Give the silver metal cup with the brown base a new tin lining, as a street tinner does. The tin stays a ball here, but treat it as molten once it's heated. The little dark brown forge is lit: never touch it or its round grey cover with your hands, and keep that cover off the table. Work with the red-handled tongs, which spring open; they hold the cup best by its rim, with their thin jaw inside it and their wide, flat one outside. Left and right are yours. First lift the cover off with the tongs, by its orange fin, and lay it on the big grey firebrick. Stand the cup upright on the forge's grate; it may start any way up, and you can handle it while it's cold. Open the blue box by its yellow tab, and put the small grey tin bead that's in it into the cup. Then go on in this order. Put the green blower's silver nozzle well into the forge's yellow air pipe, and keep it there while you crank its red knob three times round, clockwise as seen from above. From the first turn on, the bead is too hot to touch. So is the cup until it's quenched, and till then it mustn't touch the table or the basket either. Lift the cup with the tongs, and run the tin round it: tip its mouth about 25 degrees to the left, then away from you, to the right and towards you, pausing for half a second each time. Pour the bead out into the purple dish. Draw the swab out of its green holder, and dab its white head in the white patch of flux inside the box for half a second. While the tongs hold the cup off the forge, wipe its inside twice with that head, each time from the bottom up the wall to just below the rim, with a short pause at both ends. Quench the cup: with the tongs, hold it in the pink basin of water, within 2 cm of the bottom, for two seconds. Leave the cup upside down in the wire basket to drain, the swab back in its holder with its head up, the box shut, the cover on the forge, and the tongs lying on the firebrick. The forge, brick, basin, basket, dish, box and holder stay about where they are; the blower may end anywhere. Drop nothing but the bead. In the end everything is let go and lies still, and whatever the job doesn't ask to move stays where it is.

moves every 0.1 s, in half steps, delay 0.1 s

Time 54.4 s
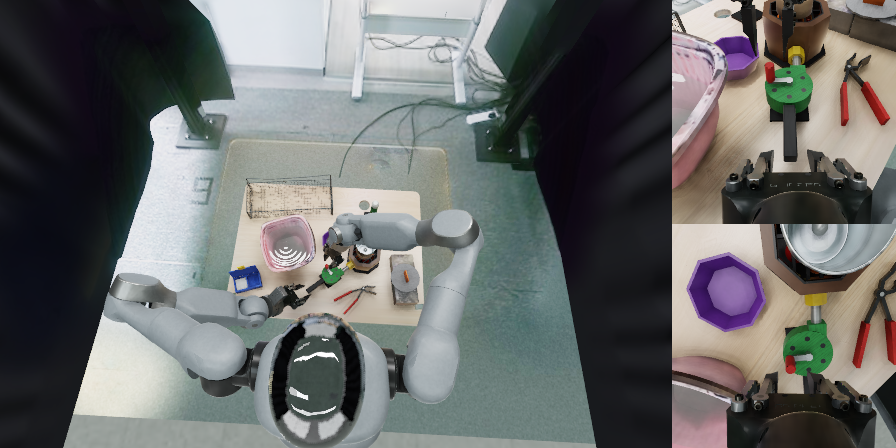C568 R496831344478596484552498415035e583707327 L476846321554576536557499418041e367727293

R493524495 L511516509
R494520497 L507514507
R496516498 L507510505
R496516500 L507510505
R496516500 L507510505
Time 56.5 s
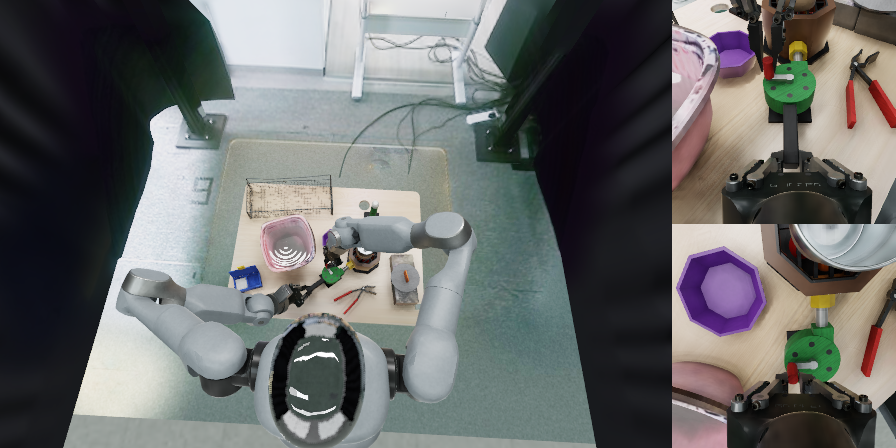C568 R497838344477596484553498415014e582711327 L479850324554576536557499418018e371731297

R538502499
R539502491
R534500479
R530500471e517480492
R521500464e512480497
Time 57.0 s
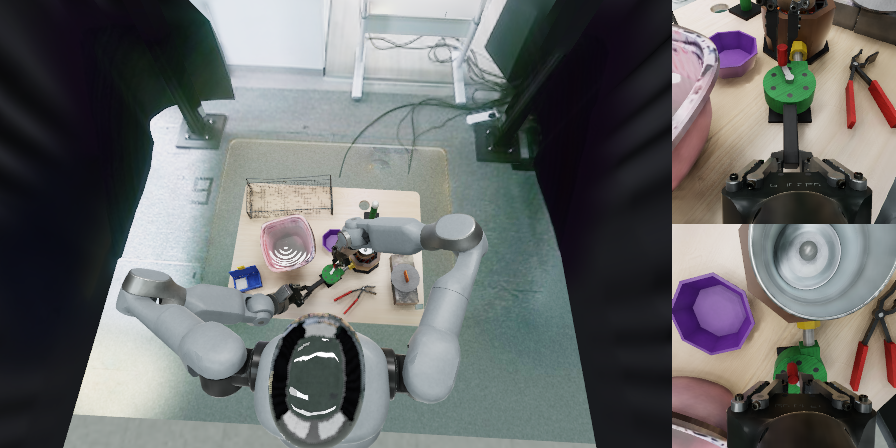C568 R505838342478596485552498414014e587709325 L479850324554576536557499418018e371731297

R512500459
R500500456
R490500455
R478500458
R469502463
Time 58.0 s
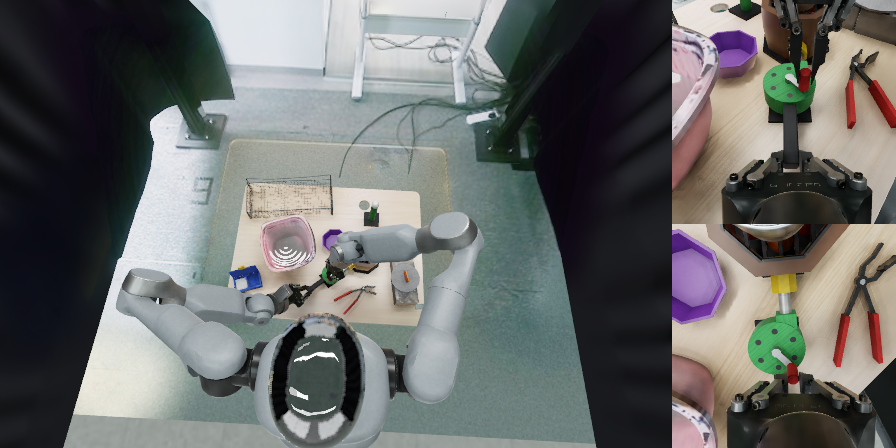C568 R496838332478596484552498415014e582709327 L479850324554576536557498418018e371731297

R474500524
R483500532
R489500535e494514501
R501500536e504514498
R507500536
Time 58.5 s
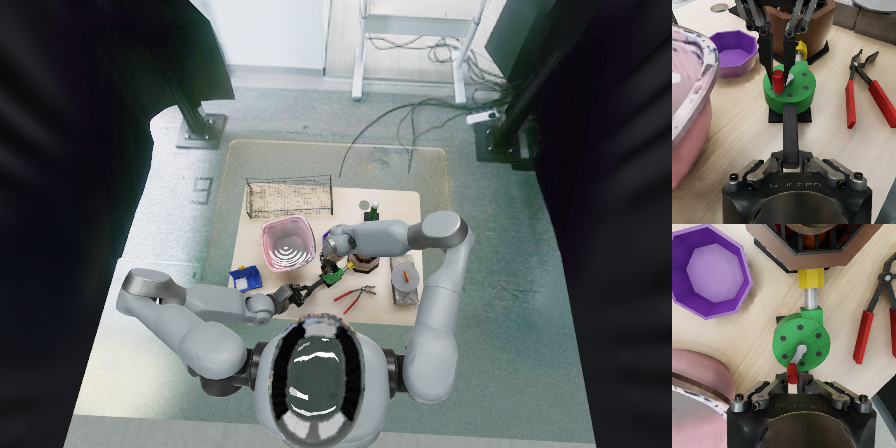C568 R493838339478596483553497415014e579710328 L479850324554576536557498418018e371731297

R519500532
R527500532
R536502523
R541500514
R542500502
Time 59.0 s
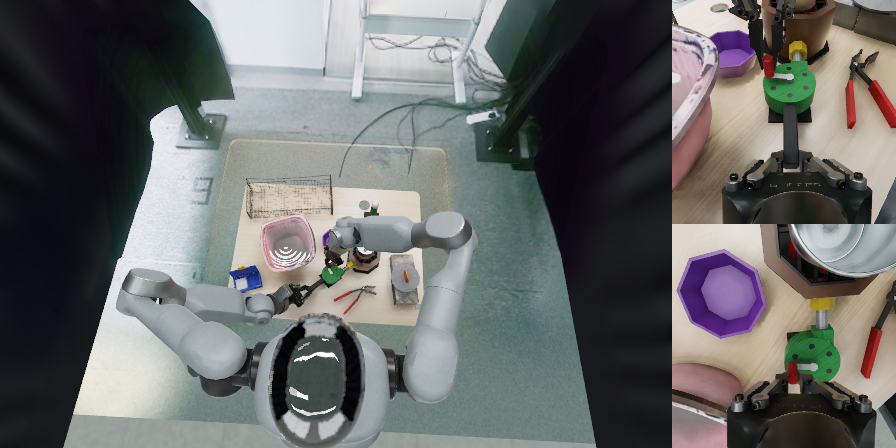C568 R498838345477596484552498415014e582710327 L479850324554576536557498418018e371731297

R541502490
R534502479
R530500471
R521500464
R512500459e508484497
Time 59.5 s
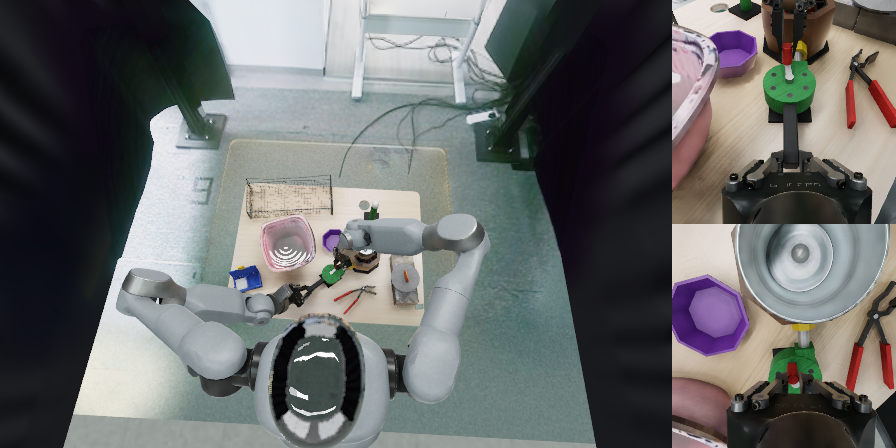C568 R506838341478596485552498414014e587708325 L479850324554576536557498418018e371731297

R500500456e498484502
R490500455
R478500460
R469500465
R462500475
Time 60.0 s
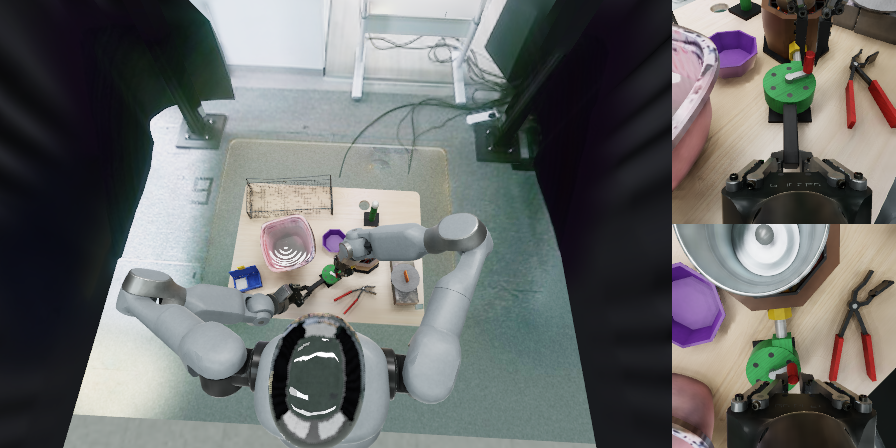C568 R503838332479596484552497415014e587707325 L479850324554576536557498418018e371731297

R459500488
R476500496
R492500499
hold
hold
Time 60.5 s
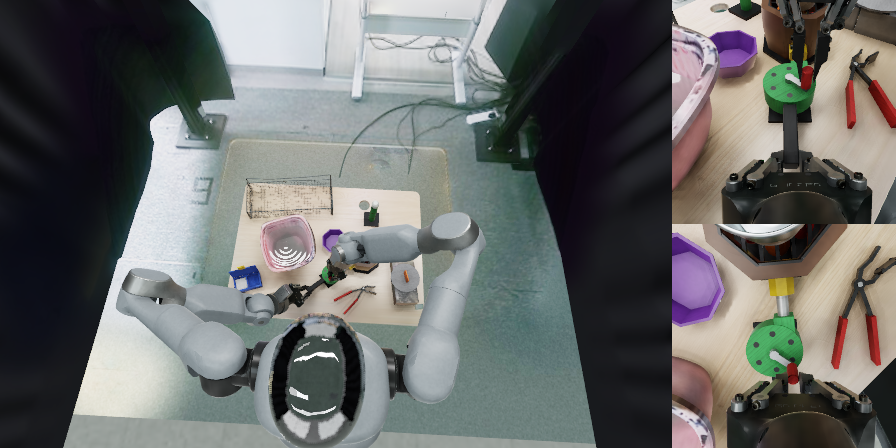C568 R499838331478596484552498415014e584708326 L479850324554576536557498418018e371731297

R484500503
R471500509
R470500519
R474500524
R483500532
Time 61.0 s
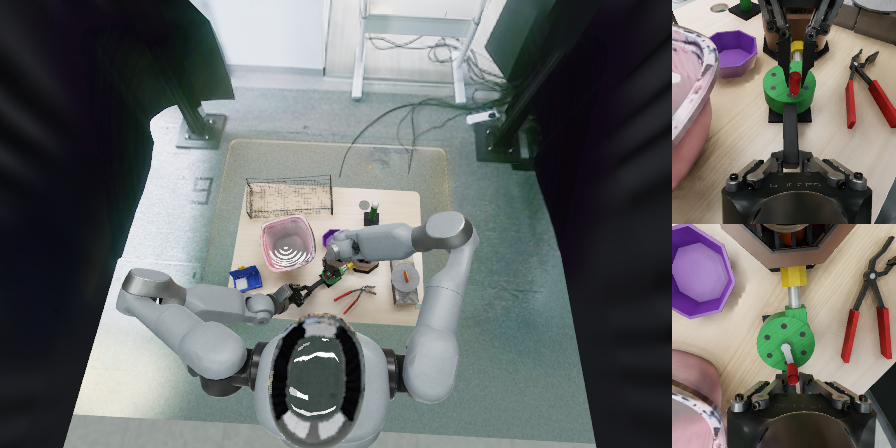C568 R494838334478596484552498415014e580710327 L479850324554576536557498418018e371731297

R489500535e494514501
R499500536e502512498
R507500538
R519500534
R527500532
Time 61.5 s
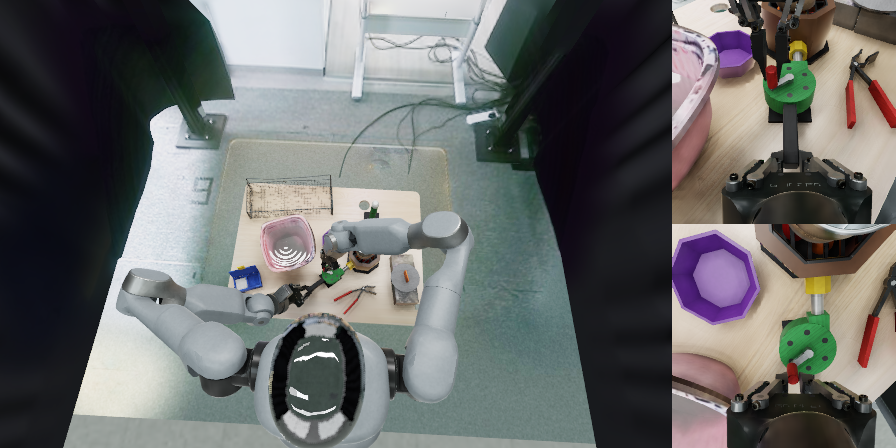C568 R494838341478596483553497415014e579711328 L479850324554576536557498418018e371731297

R536500525
R542502516
R544502502
R543500492
R536500481
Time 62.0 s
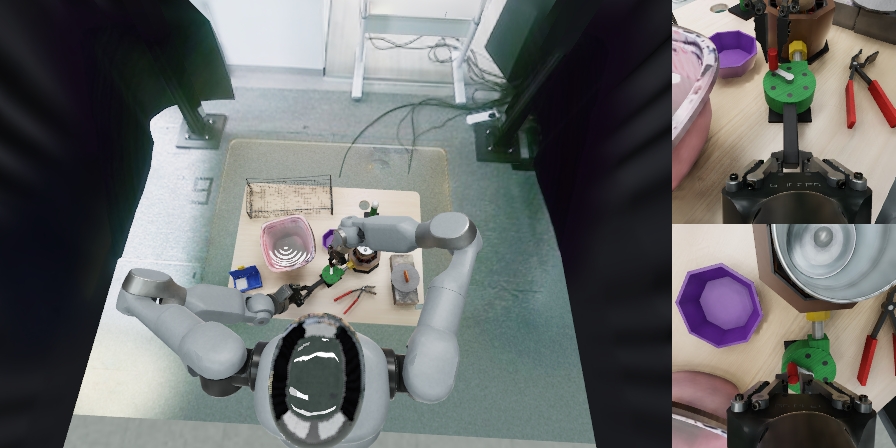C568 R502838344477596484552498415014e584709326 L479850324554576536557499418018e371731297

R530500471
R521500464
R512500459
R500500456e498486502
R490500455e490486505
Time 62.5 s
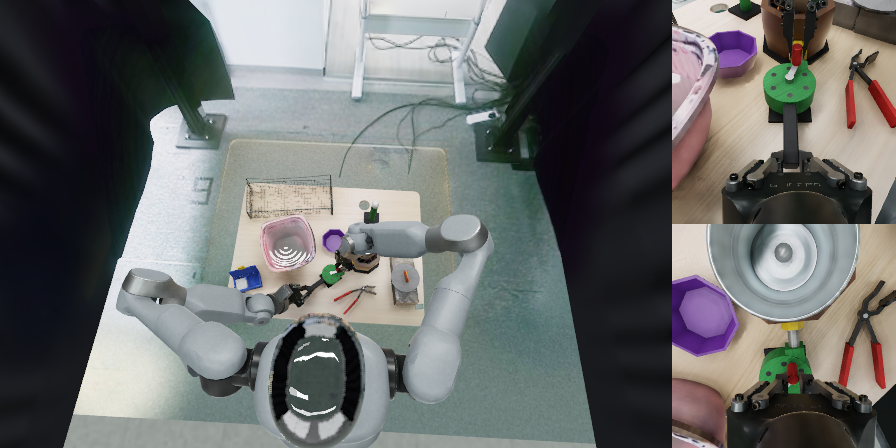C568 R507838338478596485551498414014e588708324 L479850324554576536557499418018e371731297

R478500460
R469500467
R462500479
R461500489
R462500501
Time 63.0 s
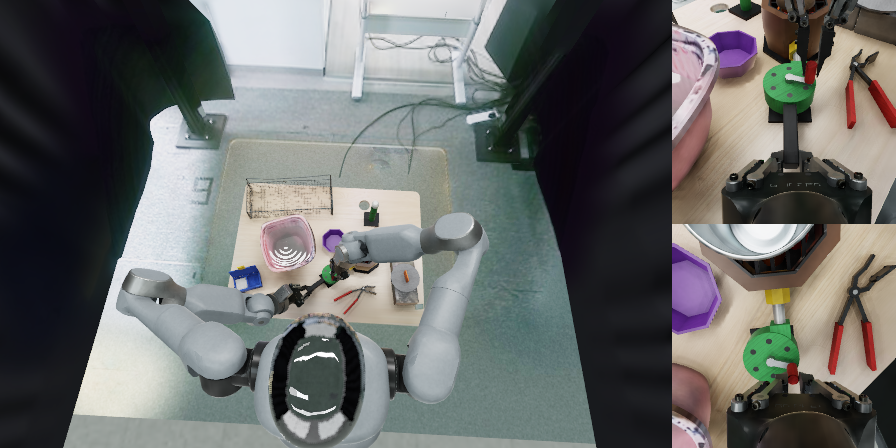C568 R499838331478596484552497415014e584708326 L479850324554576536557498418018e371731297

R465500509
R470500519
R474500524
R483500532
R489500535e494514501
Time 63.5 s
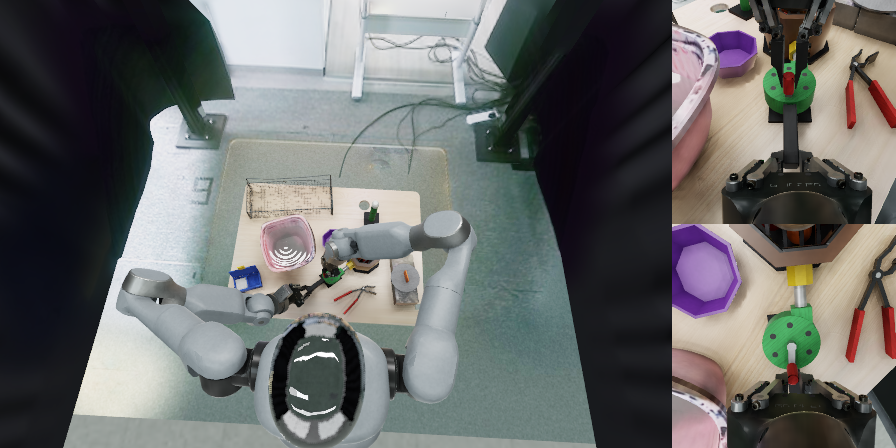C568 R493838336478596484552497415014e579710328 L479850324554576536557498418018e371731297

R499500536e504514498
R507500536
R519500532
R527500532
R536500525
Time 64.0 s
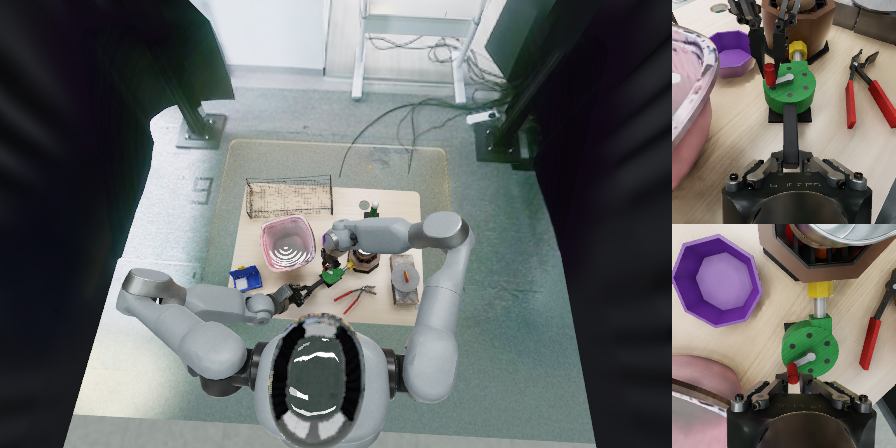C568 R495838343477596483553498415014e580711327 L479850324554576536557498418018e371731297

R542500516
R539500505
R534502497
R520502496
R510500497
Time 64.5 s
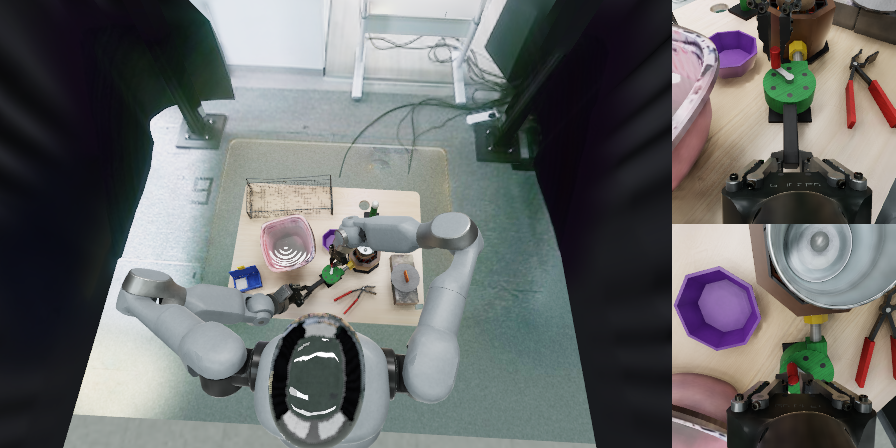C568 R502838344477596484552498415014e584709326 L479850324554576536557499418018e371731297

R506500497500498500521 L500500500500500500519
R506500497500498500521 L500500500500500500519
R506500499500500500516 L500500500500500500516
L500500500500500500505
hold
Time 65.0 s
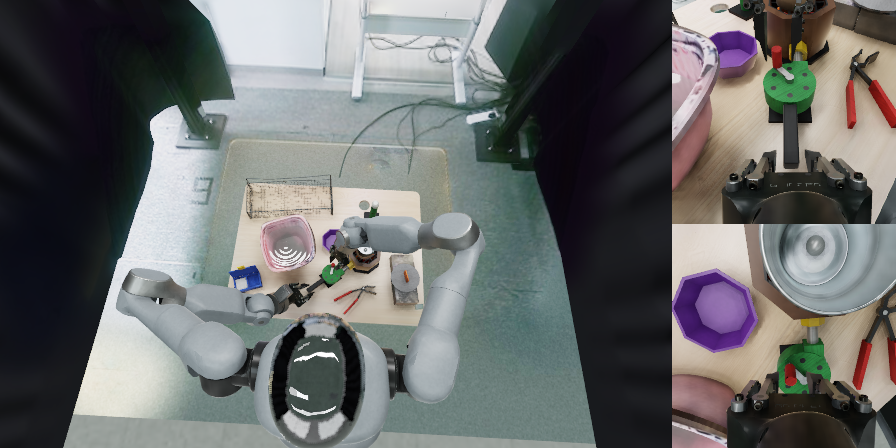C568 R502838344477596484552498415033e585708326 L479850324554576536557499418035e370730297

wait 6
R502478502 L491486493
R504458504 L481470486
R507436509500508502500 L490458477496500502500
R507426511500514504500 L502452472494500505500
R506442520499530508500 L540456480493500507500
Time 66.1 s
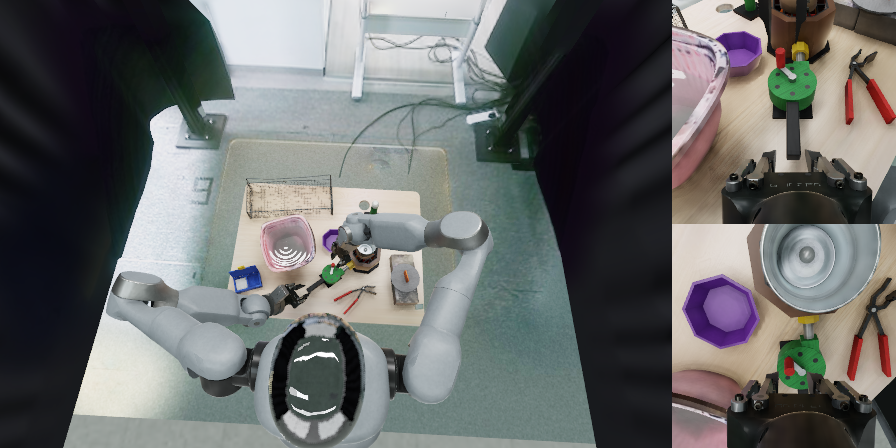C568 R504827345476596485548498412033e591705323 L476843321551578536558499418035e370729296

R500462524497544514500 L571468486487498511500
R502474524494552519506 L600476491487498511510e566562560
R500474520490552521506 L604486491487498513510e584572563
R498472524488550523508 L596506477483500514522
R498472524486550523505 L588520476485500513518
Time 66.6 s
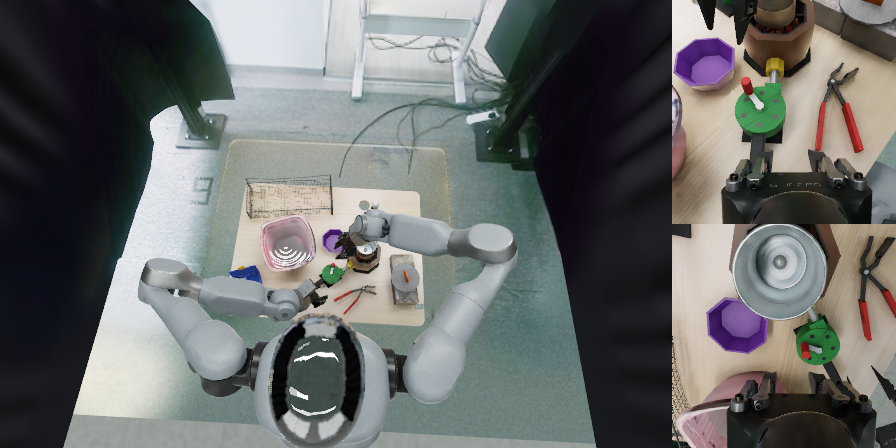C568 R504818352455589494505497400040e605707313 L497840317539588525560496420049e385739308

R500474526482550524507e541522462 L583518481487502517522
R500474526480548526505e533518465 L583506487488504519514
R505476532478546526506 L576508501491504517508e622508564
R509478533476544524500 L567518508493502515500e618490558
R511478535474544524506 L533536513499502512500
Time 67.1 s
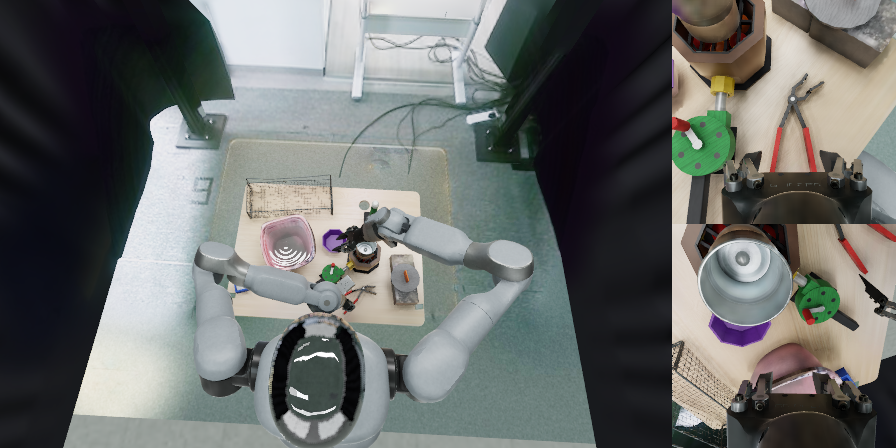C568 R504811358433574503463470412050e615714303 L518844314525596515559497419071e413747323

R511478535472544525500 L511544509
R517482535470542525505 L496534498e522484516
R517482535468542525500 L499512494e522470524
R521484536468542523500e513508483
R521484534468540523500e511504485
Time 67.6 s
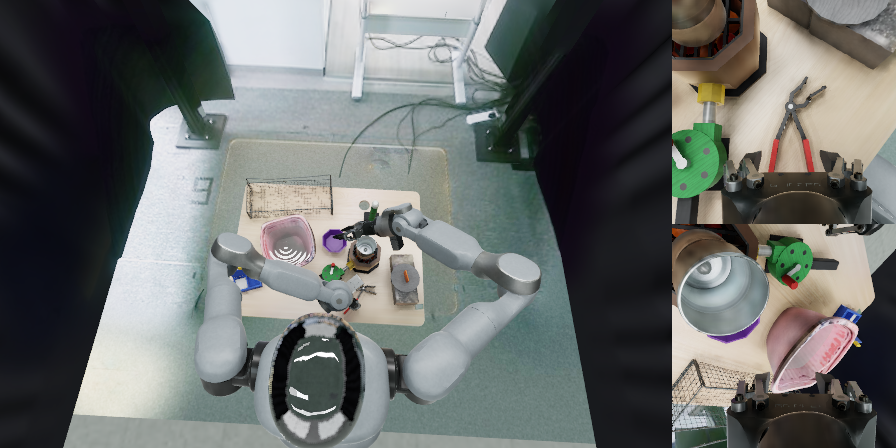C568 R506805365421560512446440441055e619719297 L518849315523596515559499419071e421744327

R527486536466538523500 L499502494e513478515
R529490536464538523500 L499502494e518474519
R531492535464538521500
R529492534464536523500
R531494533464536523500
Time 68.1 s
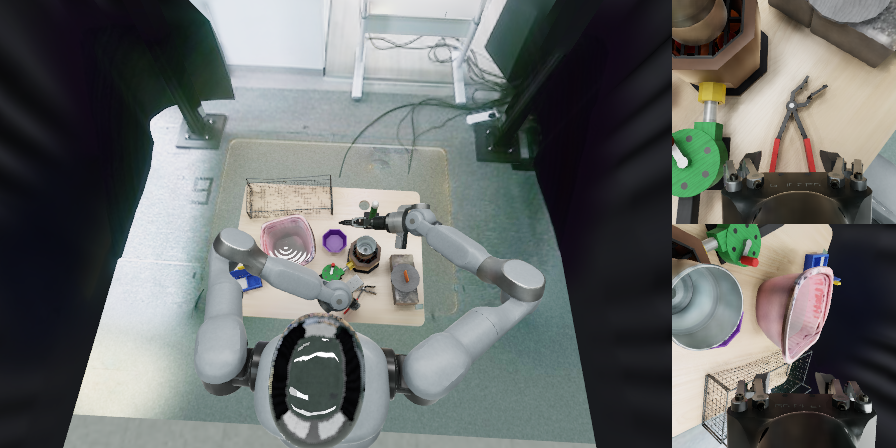C568 R511801373415547523449415484055e621721293 L518849315523596515559499419071e423740330

R535498531464536523500 Le511484511
R537498529464534525500 Le513482511
R537502529464534525500e505502490
R539504529464534523500e505502492
R540508527462534523500
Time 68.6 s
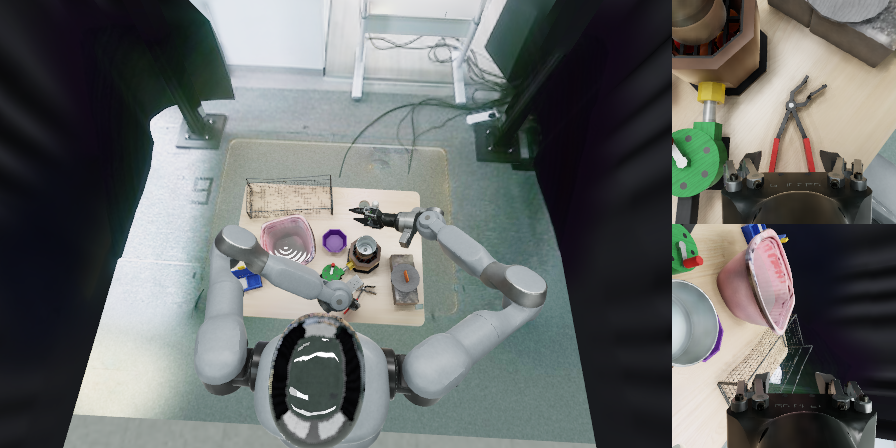C568 R519799381414537537473408528055e623724289 L518849315523596515559499419071e425738331

R542508524462534527500
R542512522464532527500
R544516520464532529500 Le509488507
R544516518465530531500 Le509488507
R545522512465530533500
